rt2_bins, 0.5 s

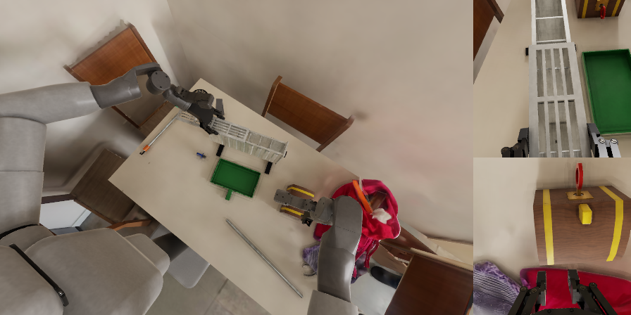R 488 -382 162, 3 -7 -100, 97 24 1, 24. L 568 82 213, 20 -73 -65, -96 -26 0, 62. Camera 353 -161 871, 22 16 -96, 58 -81 0

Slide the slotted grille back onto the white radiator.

0 128 128 128 128 128 128 172 138 90 128 128 128 128 184
